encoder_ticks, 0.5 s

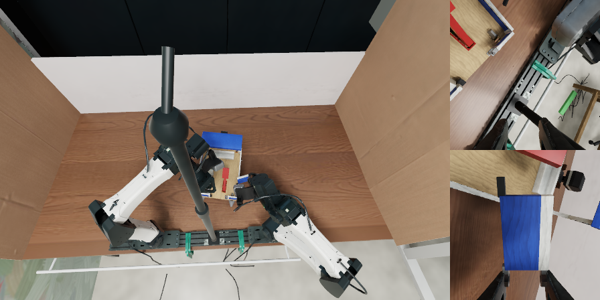R joints 38 28 36 -47 18 -79, 193 -167 207, 77 20 -61, 57 21 79, 29. L joints -46 82 89 -83 29 1, 131 -2 274, -20 -49 -85, -72 -51 47, 26. Camera -149 -35 1010, 51 -3 -86, -5 -100 0
2482,2372,2457,1513,2258,1150,29,1529,2976,3059,1106,2381,2061,26

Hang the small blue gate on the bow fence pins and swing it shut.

2687,2365,2456,1554,2322,994,0,1528,2975,3051,1107,2380,2061,25
